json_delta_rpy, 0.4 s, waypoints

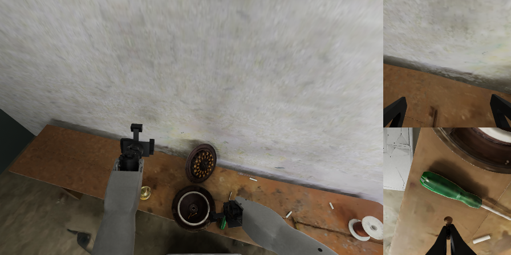R 321 -115 85, 0 0 -100, 99 12 0, 4. L 595 294 333, 78 9 -62, 1 -99 -13, 89. Base. Camera 162 59 1063, 57 0 -82, 0 -100 -1

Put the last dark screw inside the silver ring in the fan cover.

{"right": {"position": {"x": 30.3, "y": 109.9, "z": 0.0}, "rotation": {"roll": -0.3, "pitch": 0.7, "yaw": -3.4}, "grip": 0.00}, "left": {"position": {"x": -0.1, "y": 0.2, "z": -0.4}}, "base": {"forward": -0.3, "left": -0.4, "turn_left": 0.0}}
